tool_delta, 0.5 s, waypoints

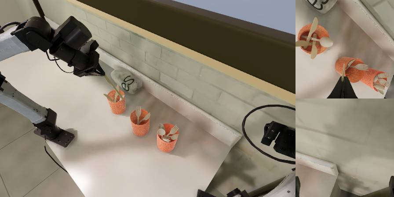R 396 402 223, 33 56 76, 91 3 -41, 98. L -182 400 490, 48 81 34, 88 -47 -11, 0. Camera 713, 0 75 66, 100 0 0

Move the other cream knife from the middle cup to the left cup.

R500500500500500500501 L608445523482477569499
